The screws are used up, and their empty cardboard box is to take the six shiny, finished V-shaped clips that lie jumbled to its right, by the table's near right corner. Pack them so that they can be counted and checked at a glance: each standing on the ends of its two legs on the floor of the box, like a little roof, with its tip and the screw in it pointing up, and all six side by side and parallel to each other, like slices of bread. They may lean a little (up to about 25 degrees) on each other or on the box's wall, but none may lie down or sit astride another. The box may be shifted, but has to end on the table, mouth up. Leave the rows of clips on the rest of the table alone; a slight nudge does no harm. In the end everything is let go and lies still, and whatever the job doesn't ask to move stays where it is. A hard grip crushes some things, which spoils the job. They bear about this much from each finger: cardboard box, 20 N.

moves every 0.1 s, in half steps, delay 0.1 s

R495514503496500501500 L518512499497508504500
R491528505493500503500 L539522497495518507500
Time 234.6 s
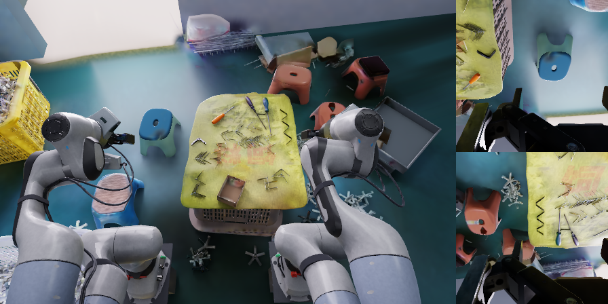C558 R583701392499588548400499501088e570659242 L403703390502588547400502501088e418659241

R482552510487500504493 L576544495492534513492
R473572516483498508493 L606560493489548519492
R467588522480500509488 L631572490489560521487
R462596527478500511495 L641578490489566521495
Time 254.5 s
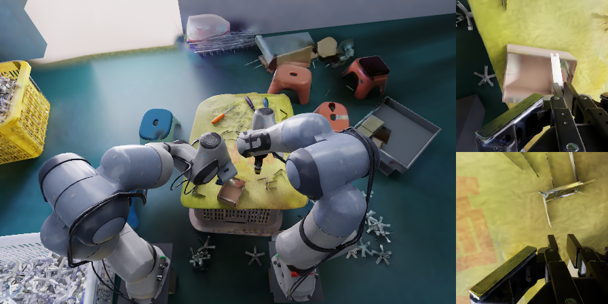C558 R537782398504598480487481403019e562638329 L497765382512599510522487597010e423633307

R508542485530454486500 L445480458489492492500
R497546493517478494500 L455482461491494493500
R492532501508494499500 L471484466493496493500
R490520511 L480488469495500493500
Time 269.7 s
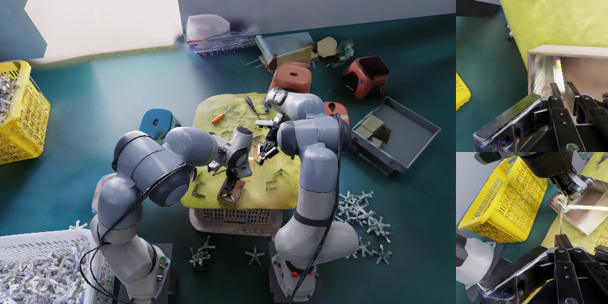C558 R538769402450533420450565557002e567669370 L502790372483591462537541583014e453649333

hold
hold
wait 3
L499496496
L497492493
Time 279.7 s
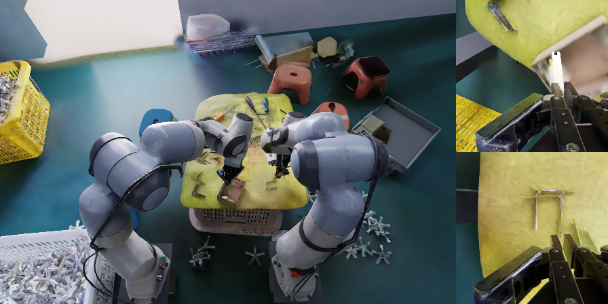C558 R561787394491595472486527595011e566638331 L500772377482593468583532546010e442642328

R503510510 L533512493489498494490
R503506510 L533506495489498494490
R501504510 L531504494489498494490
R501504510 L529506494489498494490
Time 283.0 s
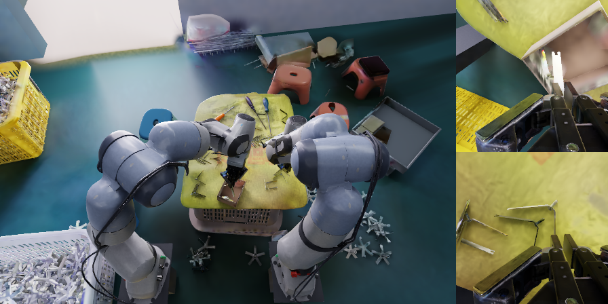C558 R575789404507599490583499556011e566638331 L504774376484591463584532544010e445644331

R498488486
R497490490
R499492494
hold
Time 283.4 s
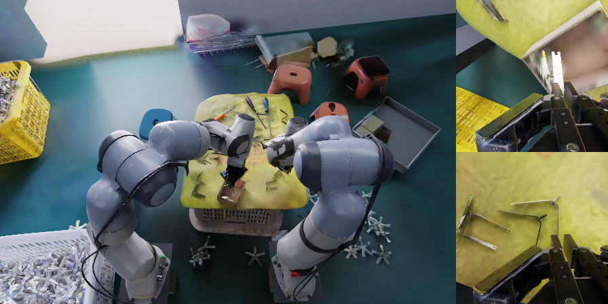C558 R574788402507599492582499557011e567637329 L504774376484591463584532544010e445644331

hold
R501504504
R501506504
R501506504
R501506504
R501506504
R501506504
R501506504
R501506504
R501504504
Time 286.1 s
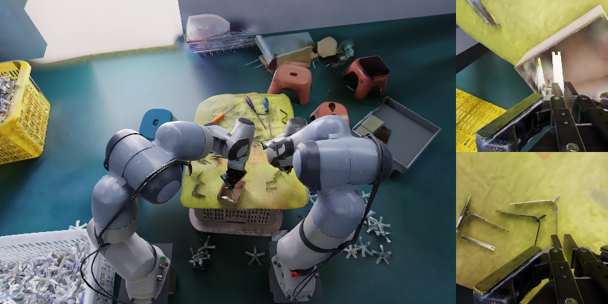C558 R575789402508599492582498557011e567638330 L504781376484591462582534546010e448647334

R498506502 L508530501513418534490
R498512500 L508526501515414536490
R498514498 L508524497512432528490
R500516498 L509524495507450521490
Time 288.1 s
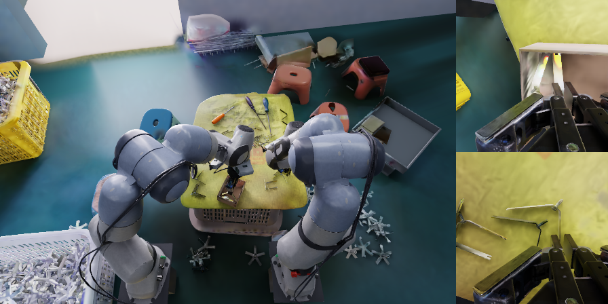C558 R575794402508599492582498557011e565639334 L504790374483591462537542583010e452650336

L501500504
L503498505
L504498503
L504498503
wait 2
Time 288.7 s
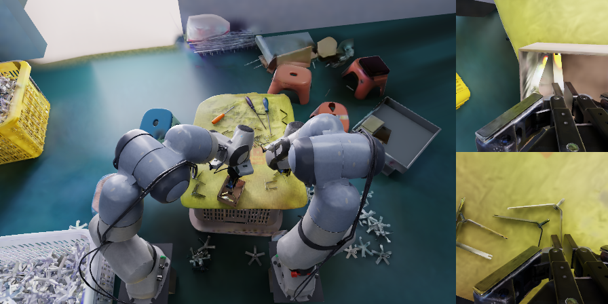C558 R575794402507599492582499557011e565639334 L504790375483591462537542583010e453650336

hold
hold
hold
hold
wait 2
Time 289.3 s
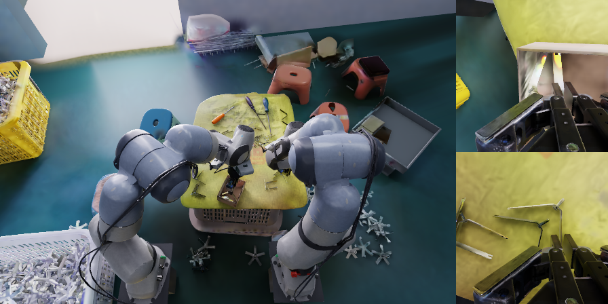C558 R575794402507599492582499557011e565639334 L504790375483591462537542583010e453650336

hold
hold
hold
hold
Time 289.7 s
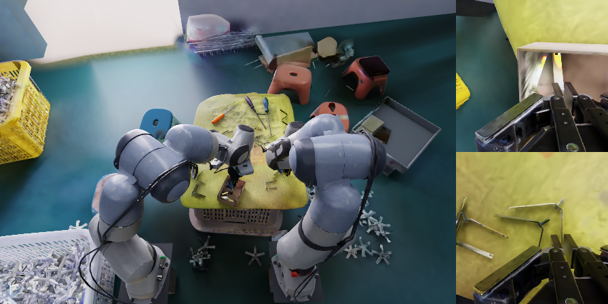C558 R575794402507599492582499557011e566639334 L504790375483591462537542583010e453650336

R500502500500500500488 L500500500500500500514
R500502500500500500488
R500502500500500500489
L500500500500500498493
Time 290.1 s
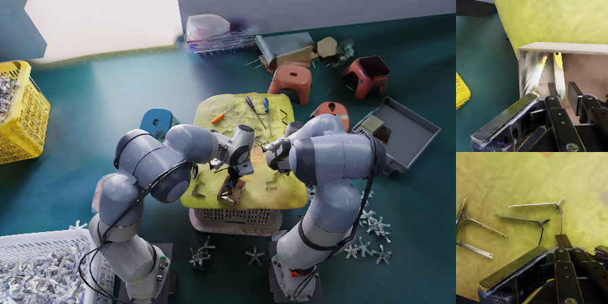C558 R575794401507599492582499557002e566639334 L504790375483591462537542583022e453650336

R500500502 L500500500500500498489
R500500502 L500500500500500498490
R500500502
R500500502
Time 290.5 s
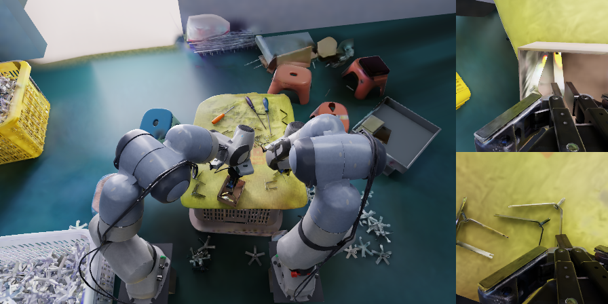C558 R575794401507599492582499557002e566639334 L504790375483591462537542583013e453650336

R500500502
R500500502
R500500502
R500500502
R500500502
R500492502 L497498495
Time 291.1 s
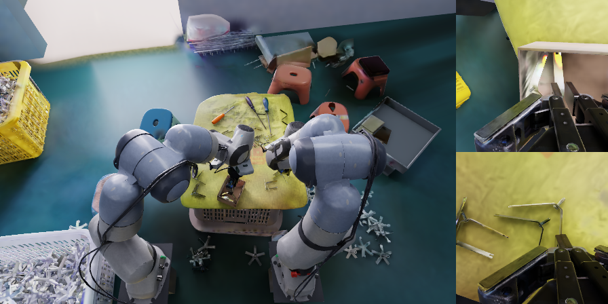C558 R575794402507599492582499557002e566639333 L504790375483591461537542583013e453650336

R500484502 L495494491
R502472502 L494492487
R502462500 L490490484
R503444496 L488488482
R503430494 L488486484
R505422493487480504498 L490486486
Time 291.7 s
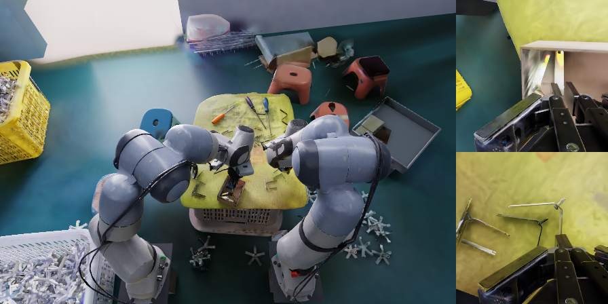C558 R574789402506600493582499557002e567638330 L504790373483590461537543583013e453650336

R505416493478462511498 L491486489
R499414496468432524498 L491486491
R490412503461414535498 L491486491
R465434507459402547498 L493482491
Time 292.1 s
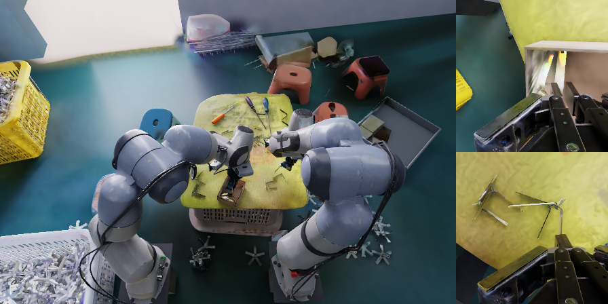C558 R573778400500599483567513573002e570635323 L504790373483591461537542583013e452649335

R446454511460398553498 L493480493
R429484514463396559498 L497470495
R419506515465398562498 L496460497
R415520518468400568498 L497446495
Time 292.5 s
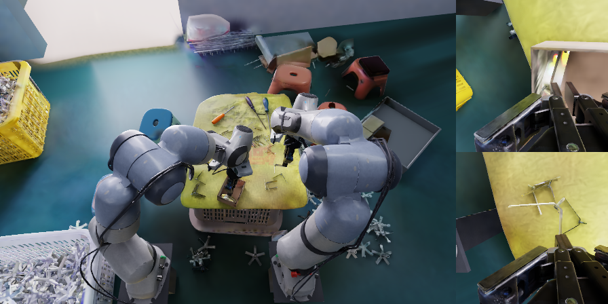C558 R565767399485592463513539591002e569637327 L503787372484591462538541583013e450647333

R412524520470404572498 L495434493
R412522520472408581498 L493414495
R414518520476412585498 L493400495
R412516520479418592498 L503392508510500499506
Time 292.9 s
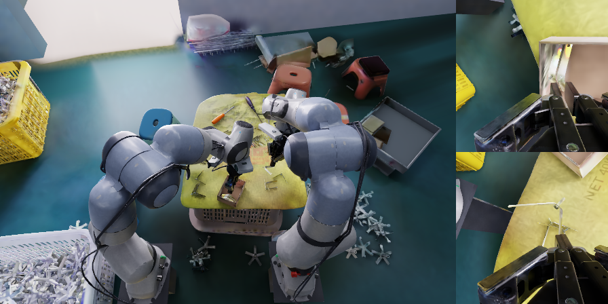C558 R550768399475578443451541577002e564644342 L504779372485591462539541583013e446644330

R412514520482424596498 L515392522521502495506
R411512518486430601498 L531402539538504487515
R409512517487436605498 L537416550551506483510
R409512515489442609498 L546438561561508480516
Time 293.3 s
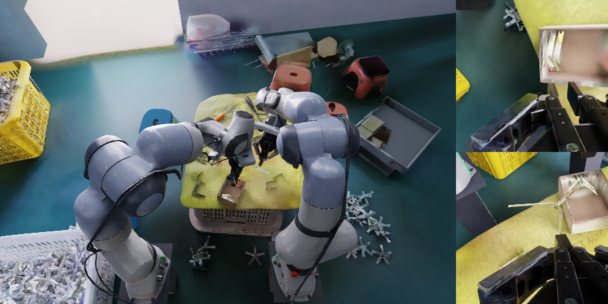C558 R537768400466559427412507547002e562654357 L509763376492596471542529586023e440639323

R409512513490448614498 L552452562566508479508
R418514507487460607498 L550478558559508482508
R428516498482470596498 L547496551551508485500
R448516485475482575498 L539508542538506491500
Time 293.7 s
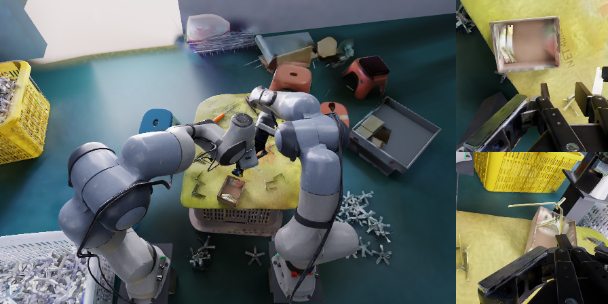C558 R523767400459535416414455523002e564667368 L518756385505600502547496588036e434636316

R463516475470490556498 L531514535529504494500
R480514481475494533498 L521510523518502499500
R489512490484496516498 L516508516512500502500
R496506499489498507498 L510508512507500505500
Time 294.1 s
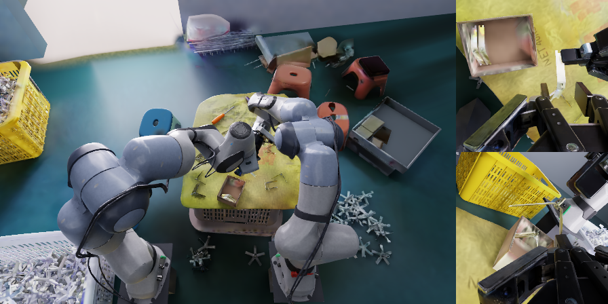C558 R518769397457515411429434524002e566678375 L521757389511598514548482586036e434636315

R496500501494498501498 L511508510505500505500
R498500500494498499498 L511508510505500505500
R498502498492498499498 L511508508505500505500
R499506496492498499498 L511508508
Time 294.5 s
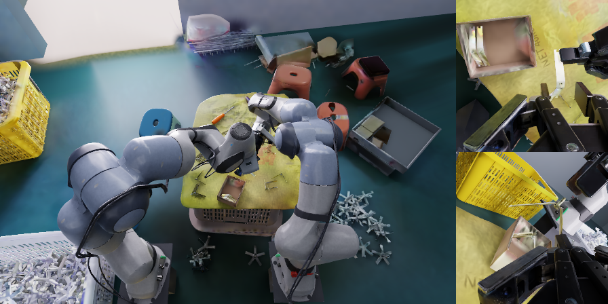C558 R517769397457513411430433524002e567680376 L521757390510598516548481586036e434636315

R498508498494498497498 L509506509
R500510500 L507504511
R500506500 L504502513
L501500508
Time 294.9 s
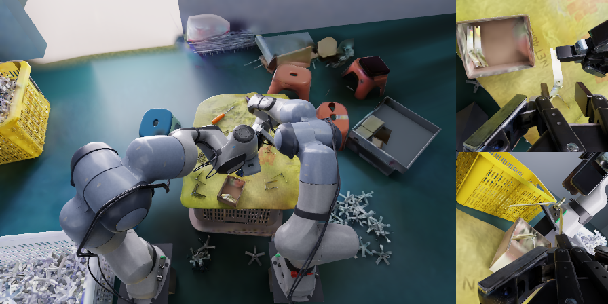C558 R517770397457510410430433525002e567682377 L522758390509598517549481585036e435636316

hold
R502498500
L499498496
R502498498 L499498496
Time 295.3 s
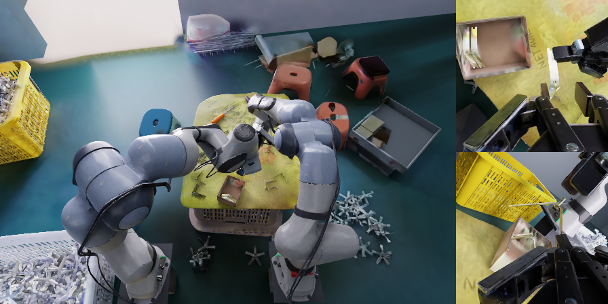C558 R517770397457510410430434526002e567683377 L523758391509598517548481585036e436637317

R505500497 L498498498
R505500497 L496498497
R505500497 L496498497
R505500497 L496498497
R503500496 L496498497
R503498496 L496498497
L496498497
L496498497
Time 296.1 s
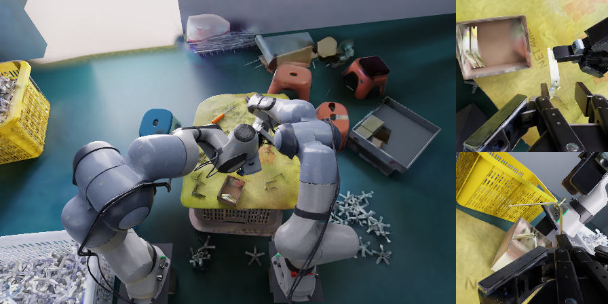C558 R517770397458510410429434526002e567682377 L523758391509598517549481585036e436637317

L497508504492500497500
L497520508489500494500
L499530508489502494500
L503540508488502496500
L507542507492502497500
L513540506493502495500
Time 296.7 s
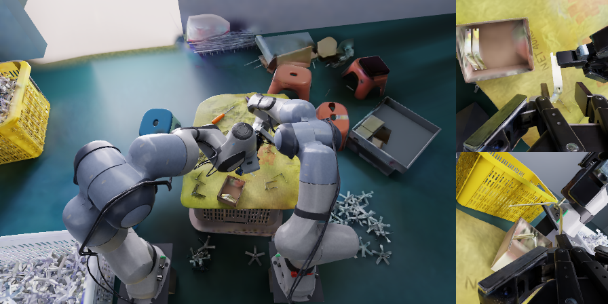C558 R517769397458511410429434525002e567682377 L521761392509599514548483586036e437637318

L515528508495502493500
L515520508495502493500
L513512508495502493500
L513508508497502493500
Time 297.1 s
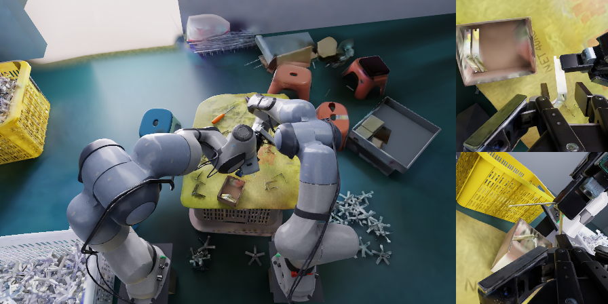C558 R517769397458510410429434525002e567682377 L521764391509599513549484586036e438638319

L513508508497502493486
L513508508497500493486
L511508508497500495487
L509508505
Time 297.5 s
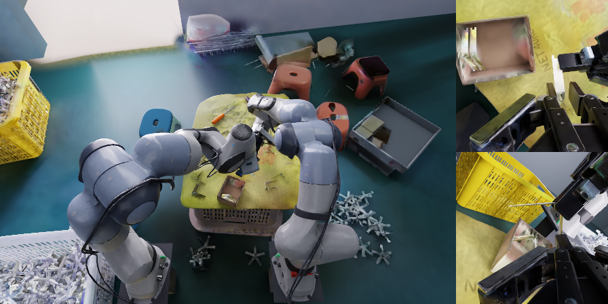C558 R517769396458510410429434525002e567682377 L522764392510599513548484586022e439638320

L508504501
L506502499
L505498497
hold
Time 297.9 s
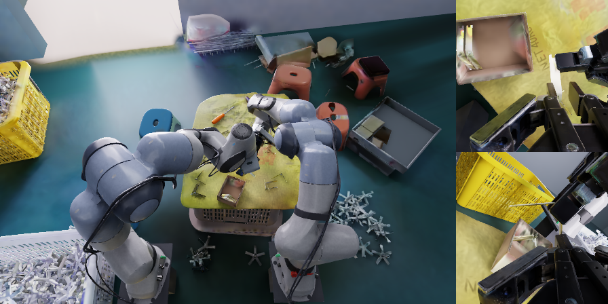C558 R517769396458510410429434525002e567682377 L523765393511599512548484586022e440639321

hold
L496498499
L496498499500500500486
L496498499500500500486
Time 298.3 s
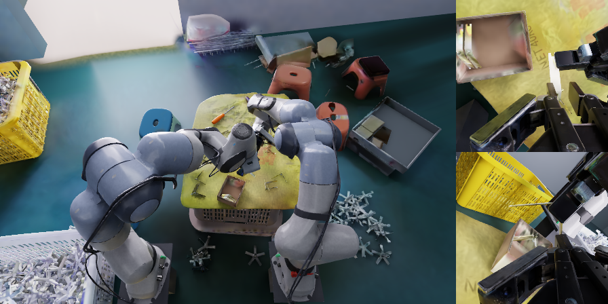C558 R517769396458510410429434525002e567682377 L524765393511599512548484586022e440639321

L496498497500500500486
L498496502
L498496502
L498496502
L498496502
L498496502
L498496502
L498496502
R498500500500500500517 L498496502
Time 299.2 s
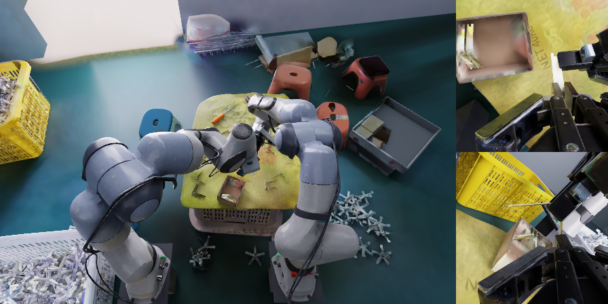C558 R517769397458511410429434525002e567682377 L523765392511599512548484586011e440639321

R498502500500500500517 L498496502
R498502500500500500517 L498496502
R498500500500500500505 L497498495
R500500502 L497500492
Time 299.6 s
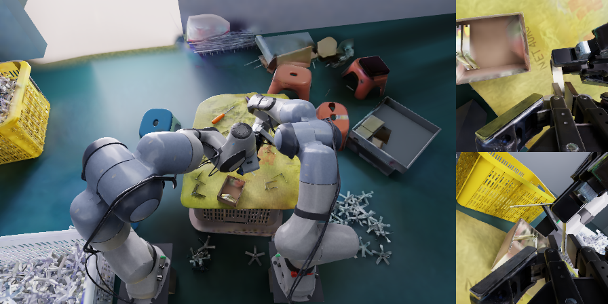C558 R517769396458511410429434525019e567682377 L523765394512598513548483586010e440639321

L497502490
R501500504 L497502490
R501500504 L497502490
R501500504 L497502492
R501500504 L497502492
R501500504 L499500492
R511498524500502498500 L495500489
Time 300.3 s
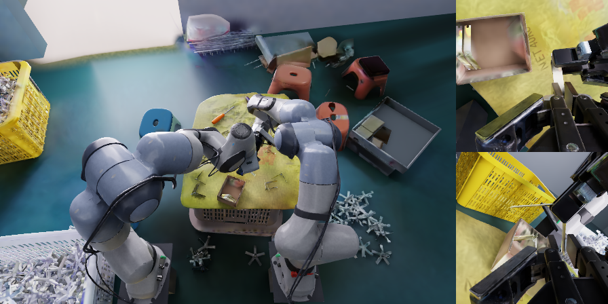C558 R517769396458511410429434525019e567682377 L523765393512599512549484586010e439639321

R522496544499502494500 L494500487
R542500544499508462500 L486502482495504503490
R559504537496512431500 L481504477493506505490
R570508518493518404500 L479504477489512509490
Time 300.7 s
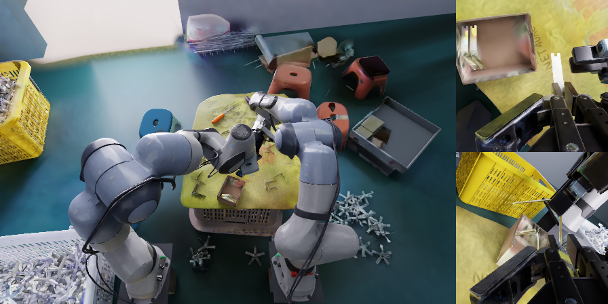C558 R520770400456515411425440527019e567681376 L522765391511599511550485585010e439638320

R569510500495524390500 L478504481484516510490
R565506483496530384500 L480504485482520510490
R563504470496536382500 L483504492482520510490
R564504465498546385500 L484502498480520509490
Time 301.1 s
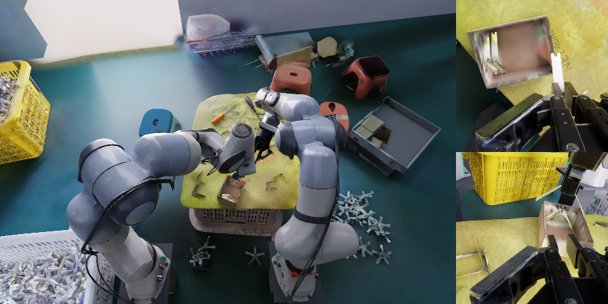C558 R530772404458535416409485539019e565673372 L518766386505600503557495582010e438638319

R564504463498552387500 L486504502480520509490
R566506461499560391500 L487506504481520507490
R566506461501566393500 L491510507479520507490
R566508463504572400500 L493514507479520507490
